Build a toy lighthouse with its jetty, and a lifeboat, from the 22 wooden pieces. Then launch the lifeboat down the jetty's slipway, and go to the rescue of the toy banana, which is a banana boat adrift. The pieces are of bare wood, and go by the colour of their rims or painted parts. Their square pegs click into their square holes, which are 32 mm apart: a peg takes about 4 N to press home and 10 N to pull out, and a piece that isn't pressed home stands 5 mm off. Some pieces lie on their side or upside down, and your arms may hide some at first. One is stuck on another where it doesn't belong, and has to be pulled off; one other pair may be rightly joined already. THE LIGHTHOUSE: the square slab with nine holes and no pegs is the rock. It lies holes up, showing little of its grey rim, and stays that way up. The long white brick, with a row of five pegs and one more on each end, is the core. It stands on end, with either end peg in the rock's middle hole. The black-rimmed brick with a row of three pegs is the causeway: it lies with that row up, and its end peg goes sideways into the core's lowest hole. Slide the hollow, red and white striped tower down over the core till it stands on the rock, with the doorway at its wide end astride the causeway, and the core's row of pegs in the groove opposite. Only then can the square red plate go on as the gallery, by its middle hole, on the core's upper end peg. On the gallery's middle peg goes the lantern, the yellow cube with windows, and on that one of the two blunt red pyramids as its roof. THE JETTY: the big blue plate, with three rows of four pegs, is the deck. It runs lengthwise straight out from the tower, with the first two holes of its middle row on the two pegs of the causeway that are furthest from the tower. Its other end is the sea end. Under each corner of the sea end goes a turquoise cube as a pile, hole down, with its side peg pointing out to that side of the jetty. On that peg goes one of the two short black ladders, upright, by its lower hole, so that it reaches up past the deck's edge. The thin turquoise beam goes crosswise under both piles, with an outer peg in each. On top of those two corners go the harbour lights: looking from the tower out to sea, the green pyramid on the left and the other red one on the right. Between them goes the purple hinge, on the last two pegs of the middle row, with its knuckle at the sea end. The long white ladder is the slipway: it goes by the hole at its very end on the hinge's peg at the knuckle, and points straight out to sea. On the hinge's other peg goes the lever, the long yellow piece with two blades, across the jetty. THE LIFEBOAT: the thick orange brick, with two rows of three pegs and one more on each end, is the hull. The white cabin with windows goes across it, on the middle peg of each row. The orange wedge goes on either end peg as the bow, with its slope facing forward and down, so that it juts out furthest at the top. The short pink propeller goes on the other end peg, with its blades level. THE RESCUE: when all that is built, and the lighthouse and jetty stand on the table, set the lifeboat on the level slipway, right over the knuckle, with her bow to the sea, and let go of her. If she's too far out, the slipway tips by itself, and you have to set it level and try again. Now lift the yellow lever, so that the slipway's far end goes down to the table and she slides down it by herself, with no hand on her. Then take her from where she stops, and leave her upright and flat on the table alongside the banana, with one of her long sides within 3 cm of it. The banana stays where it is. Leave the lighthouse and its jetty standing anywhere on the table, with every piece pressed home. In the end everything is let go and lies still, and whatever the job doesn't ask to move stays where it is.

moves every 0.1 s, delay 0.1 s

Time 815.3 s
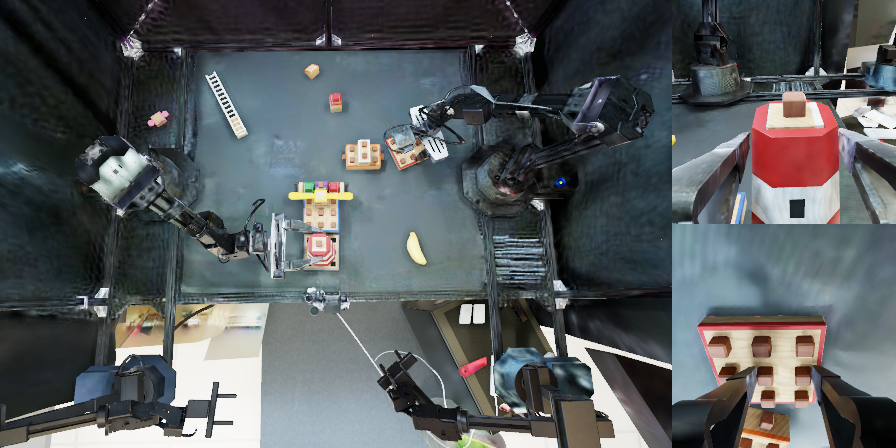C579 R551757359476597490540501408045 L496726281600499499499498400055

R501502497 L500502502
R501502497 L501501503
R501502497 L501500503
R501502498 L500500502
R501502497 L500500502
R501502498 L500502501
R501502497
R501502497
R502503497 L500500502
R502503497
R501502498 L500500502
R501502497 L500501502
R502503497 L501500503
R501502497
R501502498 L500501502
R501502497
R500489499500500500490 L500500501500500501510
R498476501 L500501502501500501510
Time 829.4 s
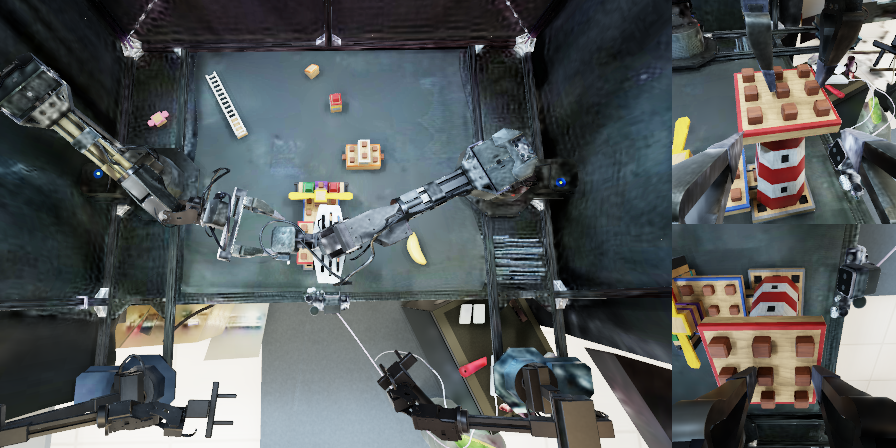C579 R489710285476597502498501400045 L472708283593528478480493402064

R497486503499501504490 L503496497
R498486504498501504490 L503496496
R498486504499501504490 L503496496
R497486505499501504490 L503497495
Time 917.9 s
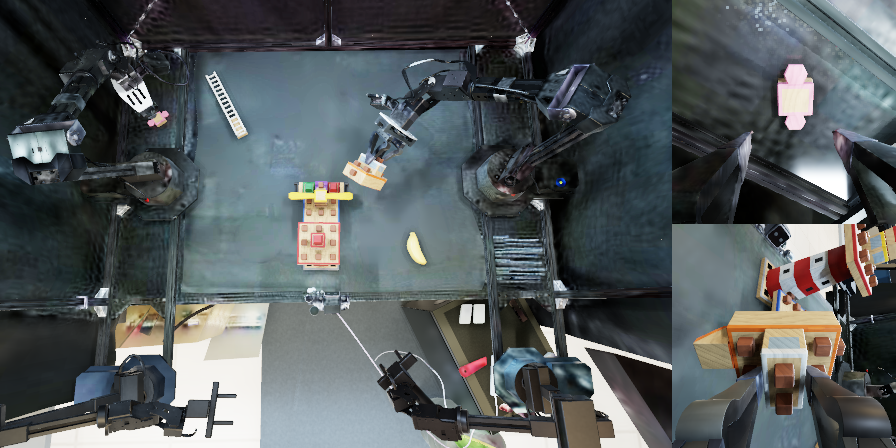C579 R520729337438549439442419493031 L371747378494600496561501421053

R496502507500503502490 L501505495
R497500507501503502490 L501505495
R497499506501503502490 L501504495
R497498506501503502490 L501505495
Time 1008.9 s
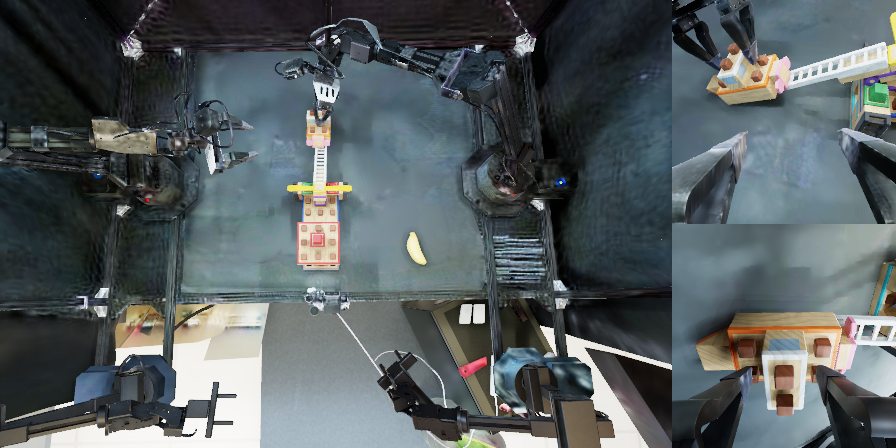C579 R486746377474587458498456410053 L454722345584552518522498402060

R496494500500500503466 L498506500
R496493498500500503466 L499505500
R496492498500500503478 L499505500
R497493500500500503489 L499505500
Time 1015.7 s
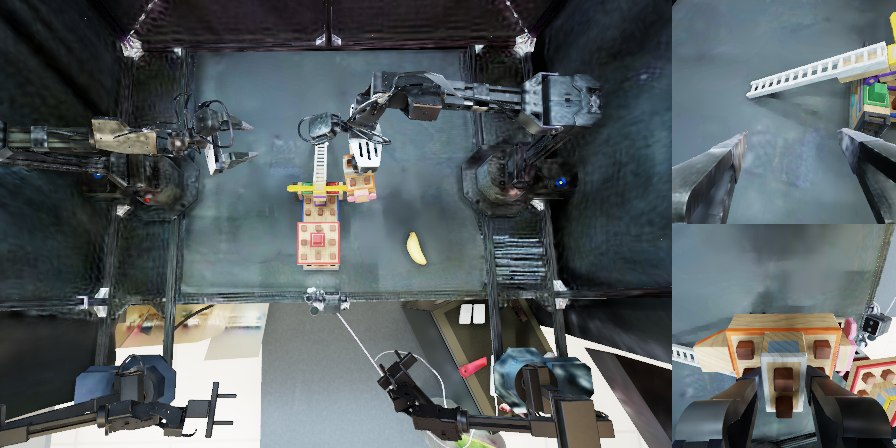C579 R512705326489596475507475403031 L454723345584552518522498402060

R521496466506496503490 L499504500
R523498467506496503490 L499504500
R524499468506496504490 L499504500
R525499469507495504490 L499504500
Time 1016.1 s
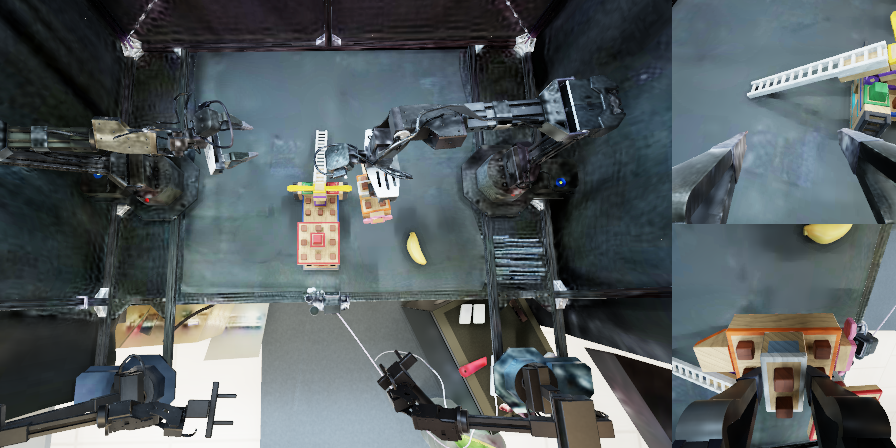C579 R520705314488597481513482402031 L454723345584552518522499402060

R526502470506495505490 L499504500
R527504471506495505490 L500503500
R526504473506495506490 L499503501
R521512473505495506490 L499503501
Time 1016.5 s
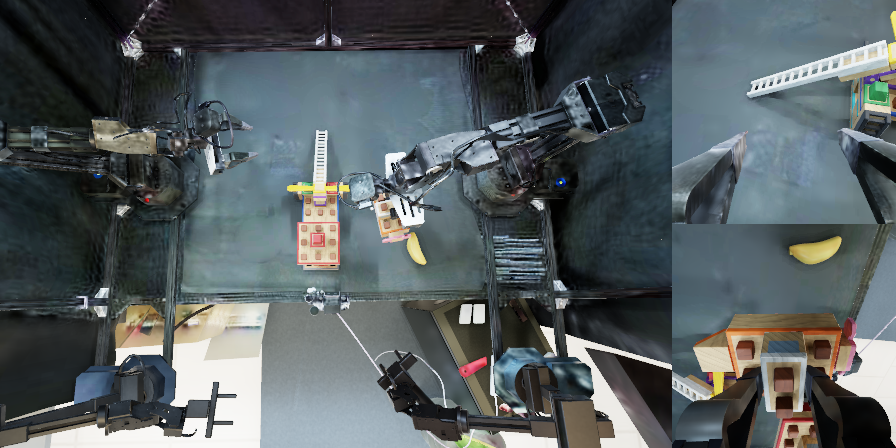C579 R530706303485598486520489403031 L454723344583552518522498403060

R517521473505494507490 L500503500
R512525475504495507490 L499504500
R505529479503496506490 L499503500
R499532482502497504490 L500502500
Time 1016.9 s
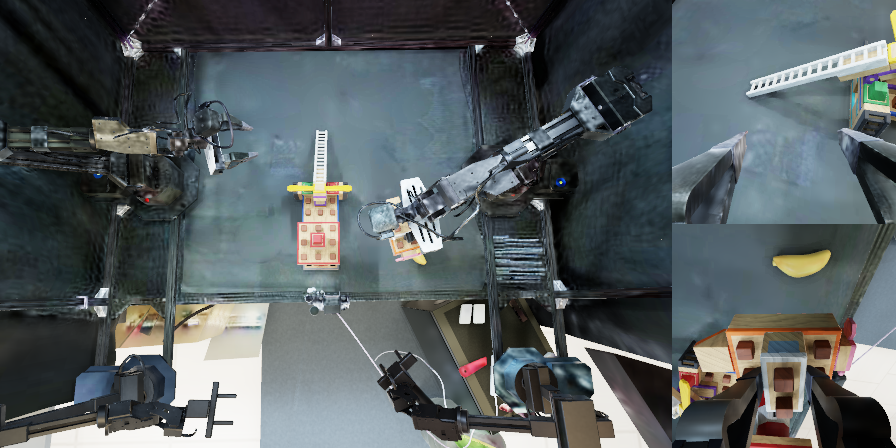C579 R536714293480597489527495404031 L454723345583552518522498402060

R496537484502497503490 L499504501
R496531489503498501490 L500502500
R496531489502498502490 L500502500
R497536489501498502490 L500503500
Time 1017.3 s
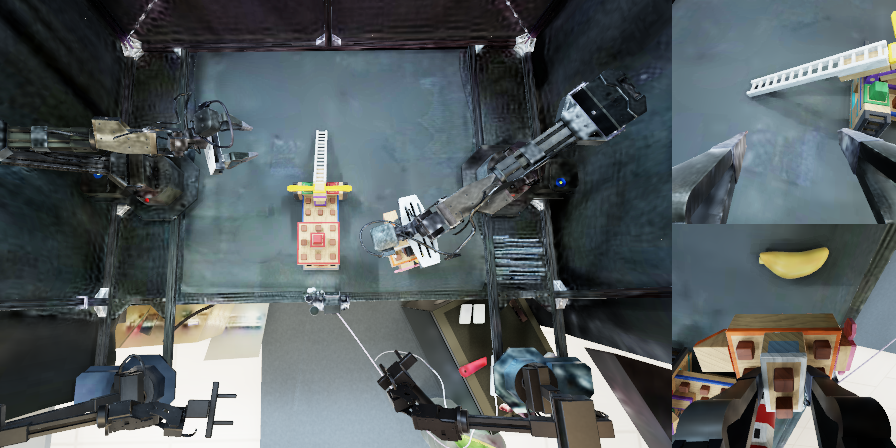C579 R535725289478597490529497404031 L454723345583552518522498403060

R496540488501498502490 L499503500
R498541488
R501538491501498501490
R501533494 L500502500
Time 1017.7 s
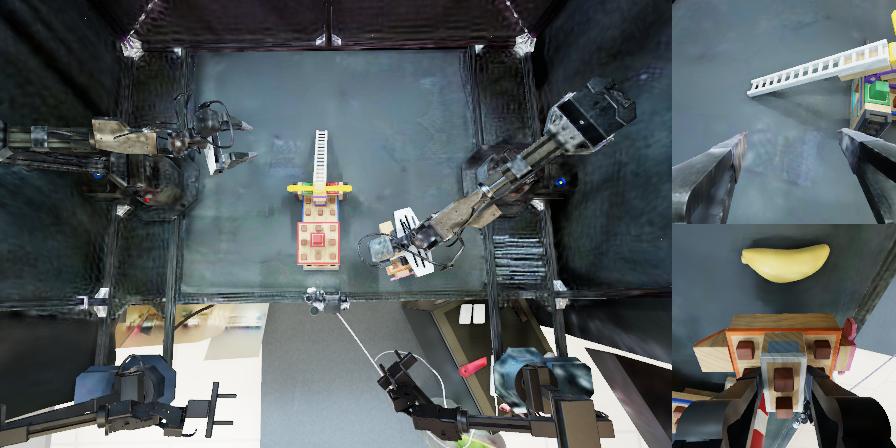C579 R534738285477597490531497405031 L453723345583552518522498403060

R501524497 L500503500
R501519499 L499503501
R502518501 L499503500
R501517500 L499502500
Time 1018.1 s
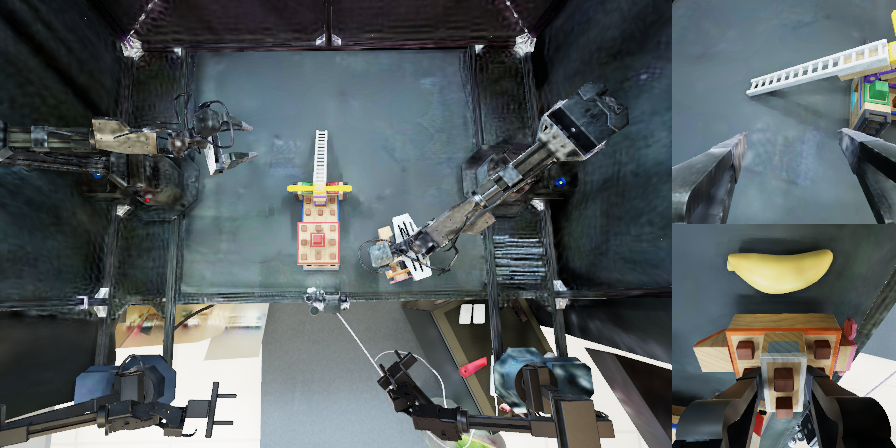C579 R535745284477597489532497405031 L453723344583552518522498403060

R500513499 L500502500
R500510500 L500502500
R500509501
R500509500
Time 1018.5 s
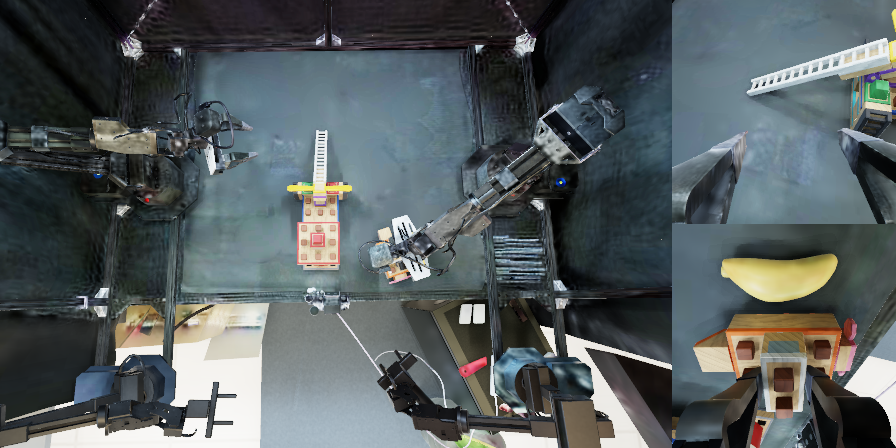C579 R535748284476597490532497405031 L453723345583553518522499403060

R500508500
R499507500
R499507501
R499507500
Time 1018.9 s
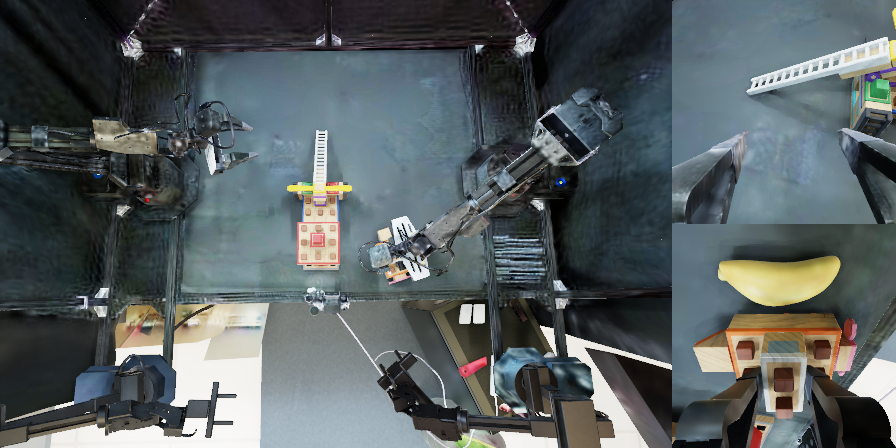C579 R535750284476597489532497405031 L453724345583553518522498403060

R499506500
R500507501
R500508501
R500507501
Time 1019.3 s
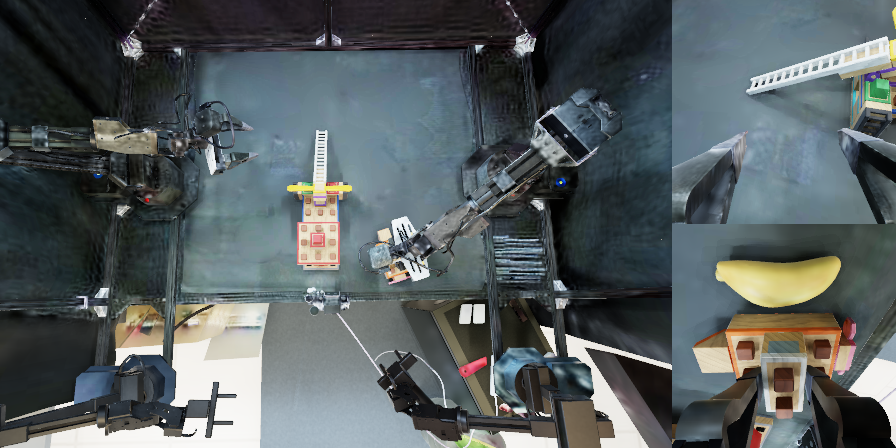C579 R535750284476597489532497405031 L453724345583553518522498403060

R500506501
R500507502
R500507502
R499507501
R500507501
R500507501
R500506501
R500507502
R501508501
R501508502
R500507502
R500507502
R500506501
R501507502
R500506501
R500507502
R500507502
R500507501
R500506501
R501507501
R500507502
R496497499499500502490
R493487496498500504490
R493489497498500504518
R493490497498500504518
R494493497499500503513
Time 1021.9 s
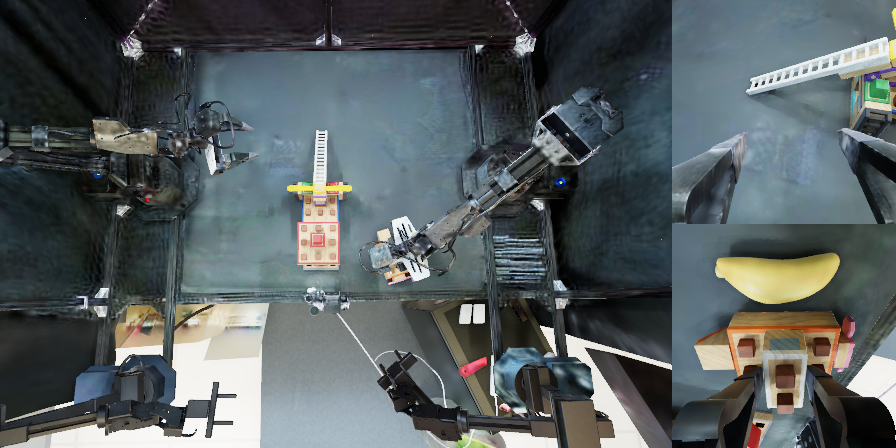C579 R535749283475596488532497405046 L453724345583553518522498403060

R495495497
R495495498
R495495497
R496495498
R500486499
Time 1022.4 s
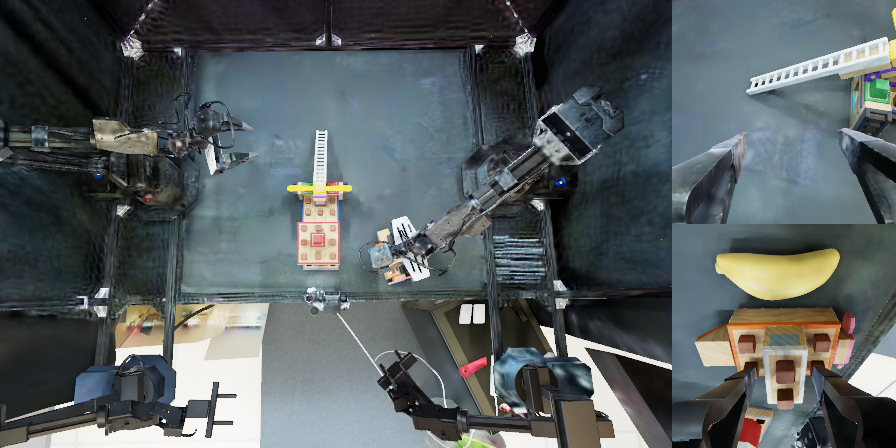C579 R534748283474596488532497405047 L453724345583553518522498403060

R504477499
R505464507499502501500
R505456516498506500500
R503456530499511500513
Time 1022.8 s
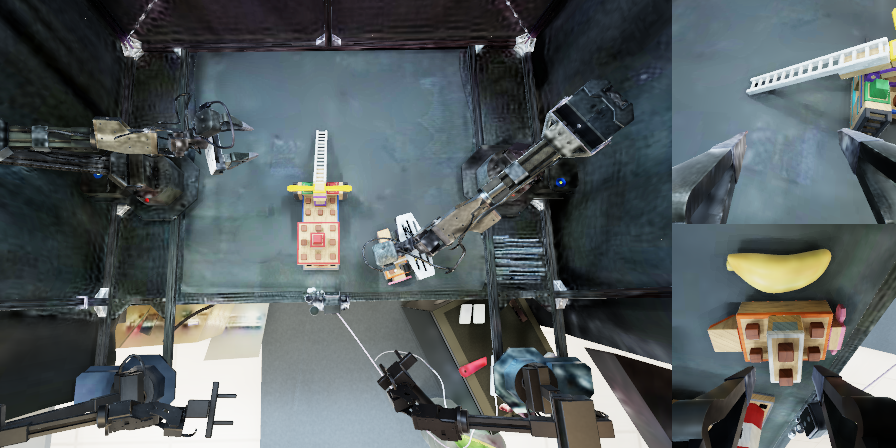C579 R536738285473596488530497405047 L453724345583553518522498403060

R499461542500514500513
R498466550500517500507
R500468551500518500500
R504474548500518500500
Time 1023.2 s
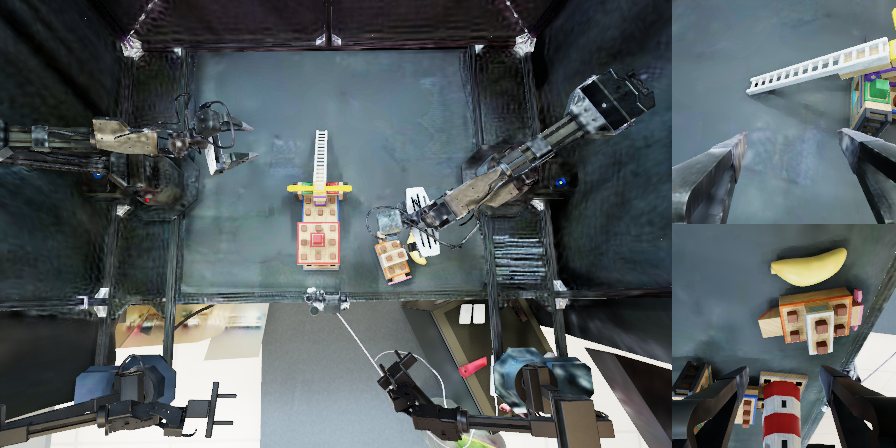C579 R537725301471595493513496401059 L453724345583553518522498403060

R506480541500516499500
R507485535501513499500
R505492523501509498500
R506495519501507499500
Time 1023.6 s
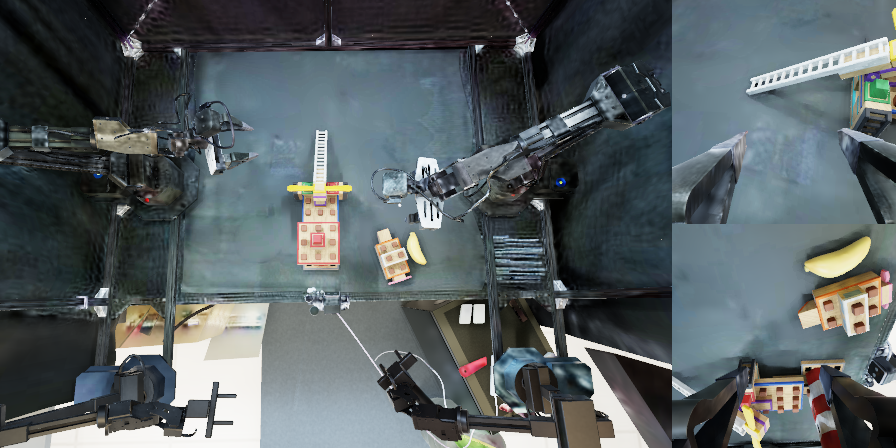C579 R539718313471596497497496400059 L453724345583553518522498403060

R506496517500507499500
R505495518500507499500
R505498516501507498500
R505500513501506498500
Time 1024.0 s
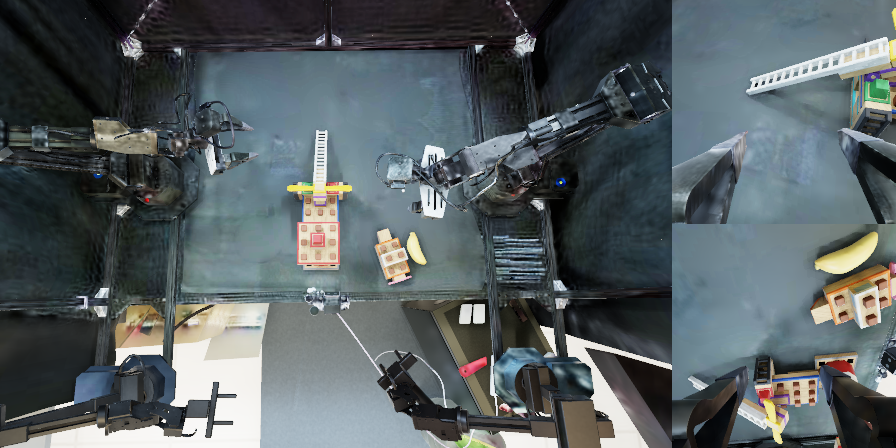C579 R541715317470595499490495401059 L453724345583553518522498403060

R503501511501504498500
R503501511501504499500
R502501510500504499500
R503501510500504498500
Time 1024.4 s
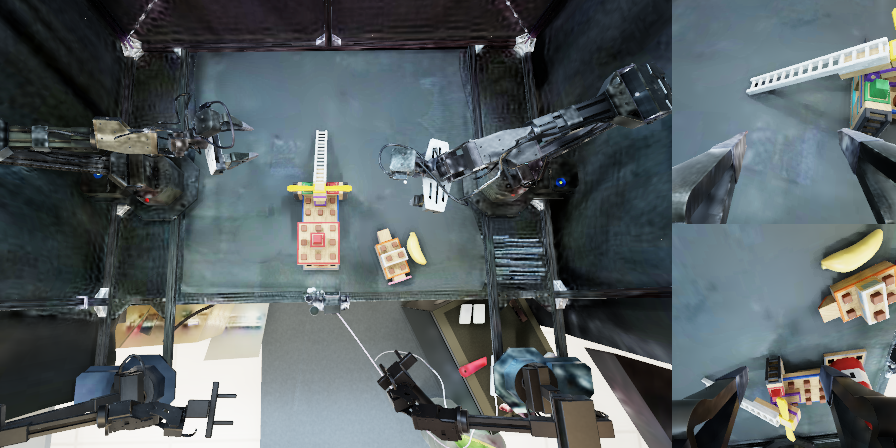C579 R542713320469595500486495401059 L453724345583553518522498403060

R503502510501503498500
R501503507
R500504504
R500505503
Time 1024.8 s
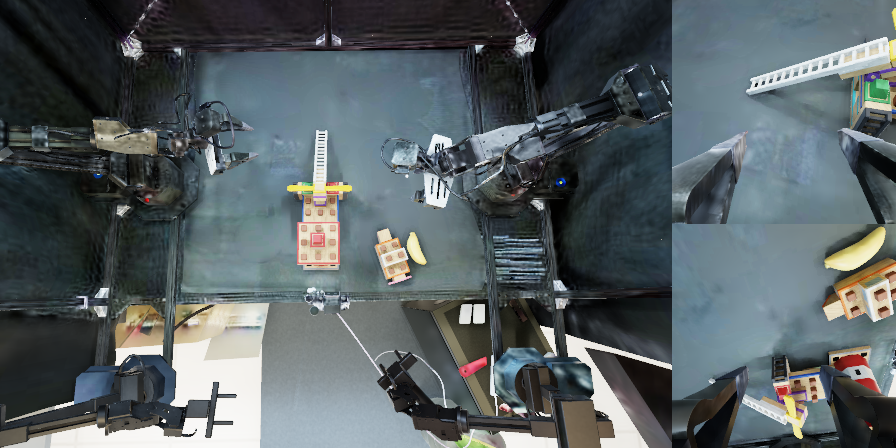C579 R543713322470595500484495401059 L453724345583553518522498403060

R500505503
R500505503
R500505503
R500505503
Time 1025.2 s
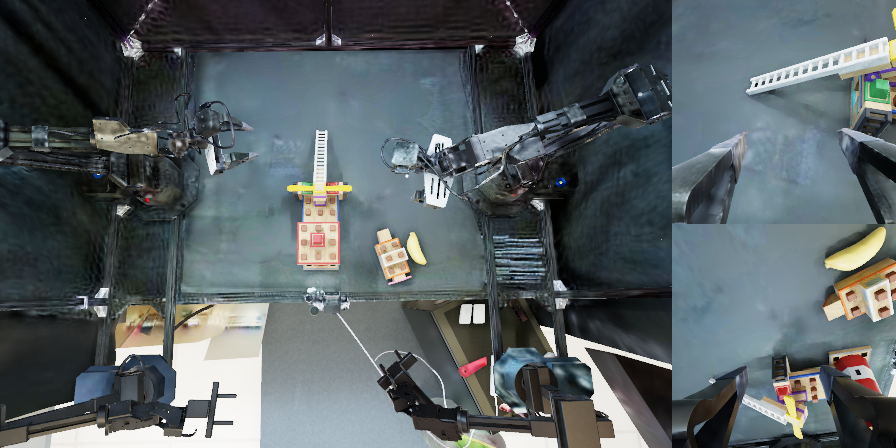C579 R543713322470595500484495401059 L453724345583553518522498403060

R500506503
R500506504
R500505503
R500505504
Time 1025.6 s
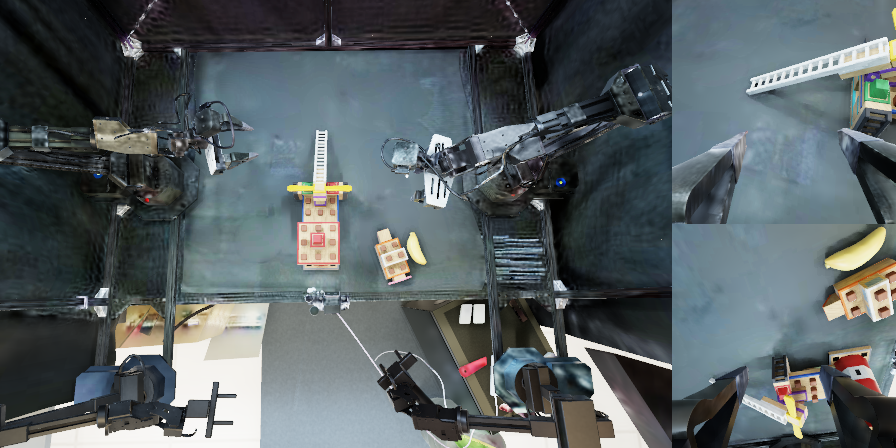C579 R543713322470595500484495401059 L453724345583553518522498403060

R500505503
R500505503
R500506503
R500505503
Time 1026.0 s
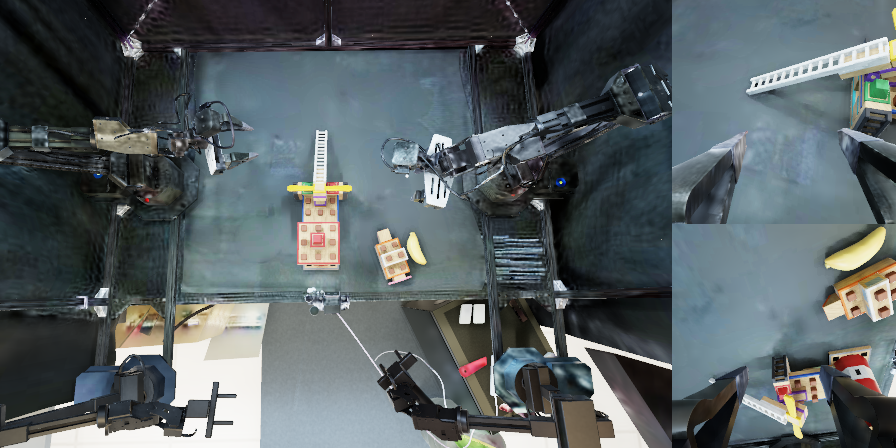C579 R543713322470595500484495401059 L453724345583553518522498403060

R499505503
R500505503
R500506503
R500505503
R500505503
R499505503
R500506503
R500505503
R500505503
done
